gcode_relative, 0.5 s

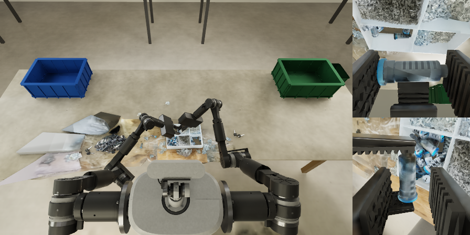R 543 -41 152, -12 56 -82, 15 -81 -57, 24. L 539 -17 138, 12 -70 -71, 98 18 0, 40. Camera -146 1 1275, 57 -1 -82, 0 -100 1

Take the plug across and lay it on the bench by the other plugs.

T1 G91 G1 X-0.3 Y-87.2 Z-33.5 A-25.1 B-4.2 C-0.7 S34.3
T2 G91 G1 X-20.6 Y95.9 Z-17.4 A18.2 B1.7 C-7.5 S28.0
